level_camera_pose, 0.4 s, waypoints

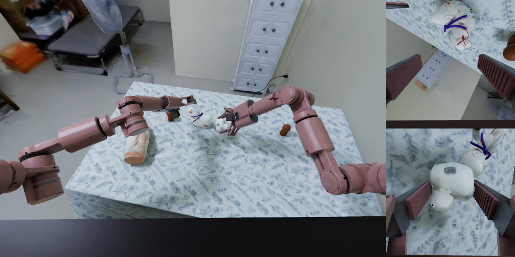R 125 636 520, -48 82 32, -10 -41 91, 60. L -26 567 579, 49 62 61, -83 54 11, 81. Base. Head 0 52. Camera 722, 0 78 62, 100 0 0
R531659380452582532490459591060 L493642395549562561417554511081 B500500500 E500500

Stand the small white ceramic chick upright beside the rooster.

R545656383474580554457440567019 L493642395548563561416554510081 E500499
